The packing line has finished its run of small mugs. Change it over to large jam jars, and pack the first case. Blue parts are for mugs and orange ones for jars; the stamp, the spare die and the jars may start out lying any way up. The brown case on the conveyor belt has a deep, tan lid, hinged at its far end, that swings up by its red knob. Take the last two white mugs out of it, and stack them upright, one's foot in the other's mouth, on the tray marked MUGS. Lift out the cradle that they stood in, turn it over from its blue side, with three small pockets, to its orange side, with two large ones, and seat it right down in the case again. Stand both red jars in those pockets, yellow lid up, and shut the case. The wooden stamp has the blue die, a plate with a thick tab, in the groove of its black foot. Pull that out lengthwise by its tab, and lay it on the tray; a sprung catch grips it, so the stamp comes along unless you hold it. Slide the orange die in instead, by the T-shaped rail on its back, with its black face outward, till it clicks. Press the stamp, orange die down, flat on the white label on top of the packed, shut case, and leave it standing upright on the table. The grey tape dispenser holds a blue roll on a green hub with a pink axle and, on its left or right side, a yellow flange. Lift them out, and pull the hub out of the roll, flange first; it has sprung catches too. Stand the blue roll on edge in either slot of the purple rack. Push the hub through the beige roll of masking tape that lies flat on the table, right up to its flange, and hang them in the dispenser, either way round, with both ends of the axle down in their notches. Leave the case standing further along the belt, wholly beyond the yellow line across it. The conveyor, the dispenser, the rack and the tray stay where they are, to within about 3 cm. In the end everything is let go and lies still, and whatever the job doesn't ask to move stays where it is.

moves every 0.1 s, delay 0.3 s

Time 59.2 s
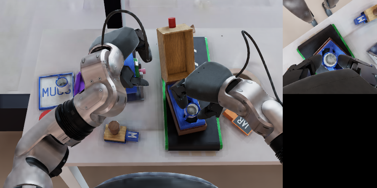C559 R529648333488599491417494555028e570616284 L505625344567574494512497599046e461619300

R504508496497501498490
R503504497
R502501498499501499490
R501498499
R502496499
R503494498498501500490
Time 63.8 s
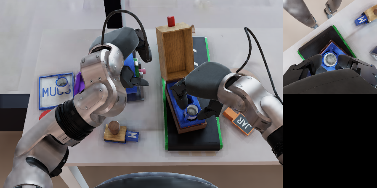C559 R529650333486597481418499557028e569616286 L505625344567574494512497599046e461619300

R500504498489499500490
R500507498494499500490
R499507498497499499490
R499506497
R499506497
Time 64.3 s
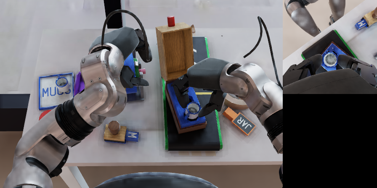C559 R530649334483592465419507558028e566615290 L505625344567574494512497599046e461619300

R499506497
R499506497
R499506497
R499506496
R499506496
R499506497
R499506496
R499506496
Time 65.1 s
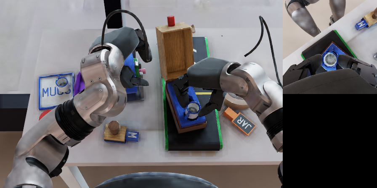C559 R530649334483592464418507557028e565615291 L505625344567574494512497599046e461619300

R499506496
R499506496
R499505496498498499490
R498503496497498500490
R498502496496498501490
R498502496495498501490
R498503496496497501490
R498505496498498500490
R498505496
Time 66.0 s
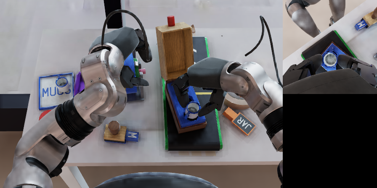C559 R530649334482591463419507558028e565615291 L505625344567574494512497599046e461619300

R498505496
R498504496
R498500499
hold
hold
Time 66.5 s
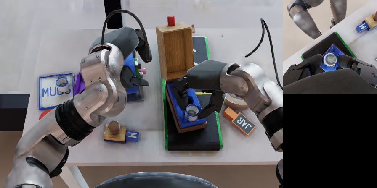C559 R529650333482590460418509556028e565615291 L505625344567574494512497599046e461619300

hold
R499500500500499500528 L500500500500500500496
R499500500500499500528
R499500500500499500523
R500499501500499500515
R500499501500499500510
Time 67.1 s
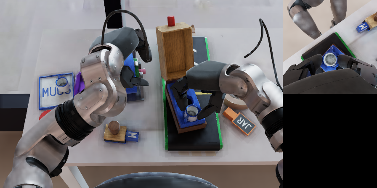C559 R529651333482590460418509556032e565615291 L505625344567574494512497599046e461619300

R500499501501500500508
R499498501501500500507
R499498501501500500506
R500499501500500500505
R500499501500500500505
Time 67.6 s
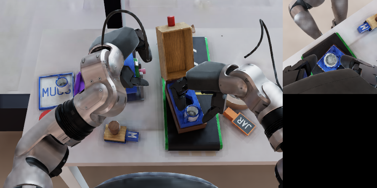C559 R529651333483590459417509555045e564615291 L505625344567574494512497599046e461619300

R500499501500500500505
R500499501501500500505
R500498501501500500505
R500492505 L504497495501506502500
R501486509 L508495490501513505500
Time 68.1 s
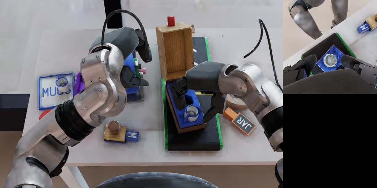C559 R529651333483589459417509555046e564615292 L505625344567574494512497599046e461619300

R509480511500502501500 L517498485502524509500
R515477510500502502500 L524504482502531510500
R532473508500506503500 L528510484504535511500
R545471507501508504500 L529514487506536511500
R550471506503511505500 L529518491508536510500
R548473505504512506500 L530521493509537509500
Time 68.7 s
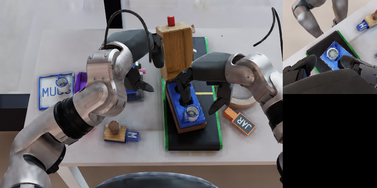C559 R533645336483590459418511556047e565612293 L510625339555581480539496592046e460617300

R542475505505513506500 L529523495509537509500
R536479505505512505500 L528525496510536509500
R526484504505510504500 L524525496509532508500
R520487504504508503500 L520525497508529507500
R510491503503504503500 L513520498507523506500
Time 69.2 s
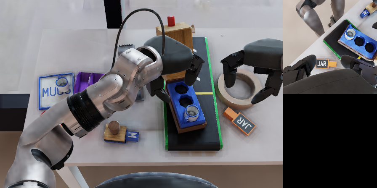C559 R553635337473590466428505569047e572606290 L522633335528592471581494558046e464615302

R506494502502503502500 L508518498506519506500
R502495501 L504512498504513504500
R501495501 L502507499503508502500
R501496501 L501503499501504500500
R501497501
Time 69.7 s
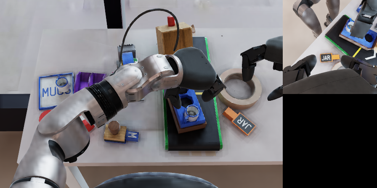C559 R560632338469591471434501575047e573604288 L529642334508597476597497523046e471612304

R501497501
R502497501 L502499500
R502497501 L502499500
R502497501
R502497501
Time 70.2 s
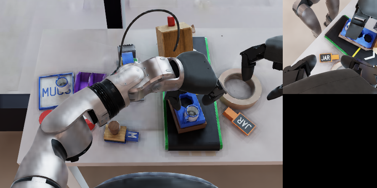C559 R559632338469591471434501575047e574604288 L529644333506597478598498518046e472611305

R502497501
R502497501
R502497501
R501497501
R501497501
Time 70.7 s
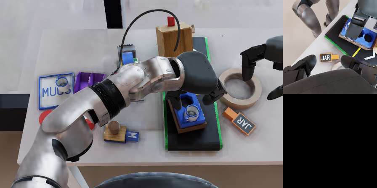C559 R559632338469591471434501575047e574604288 L529644333506597478598498517046e473611305

R501496501
R501497501
R501497501
R502497501 L500507497
R502497501 L500515495499501500500
R502497501 L500520493
R501497501 L500521495
R501496501 L499516496
R501497501 L499511498
R501497501 L499507498
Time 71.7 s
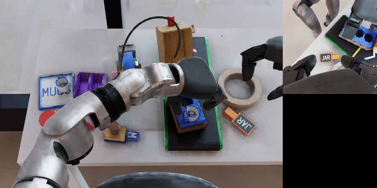C559 R560632338469591471434501575047e574604288 L530647332507597476599497517046e473613304

R501498501 L499505499
R501498501 L499504499
R501498501 L498503499
R500497501 L498503499
R500497501 L498503499
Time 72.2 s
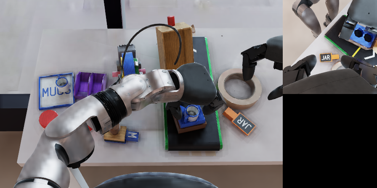C559 R560631338468591472434500575047e574604288 L530650331507597477599497516046e473614303

R500497501 L499503499
R500497501 L499503499
R500497501 L499503499
R501498501 L499503499
R501498501 L498503499
R501498501 L499503499
